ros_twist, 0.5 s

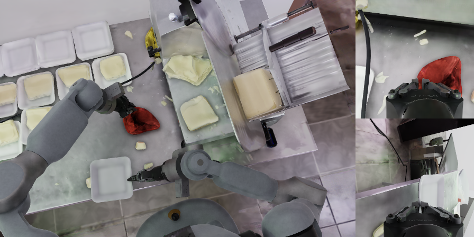R 304 96 52, 20 76 -62, 16 60 79, 6. L 557 -14 23, 0 -43 -90, -100 -1 0, 10. Camera 145 -21 1202, 26 -10 -96, -38 -93 0

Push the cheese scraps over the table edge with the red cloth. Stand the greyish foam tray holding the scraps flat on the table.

right_twist: {linear: {x: -0.209, y: 0.007, z: -0.017}, angular: {x: 0.04, y: -0.01, z: 0.52}}
right_gripper: {position: 0.004}
left_twist: {linear: {x: -0.001, y: 0.001, z: 0.000}, angular: {x: 0.00, y: 0.00, z: 0.00}}
left_gripper: {position: 0.000}
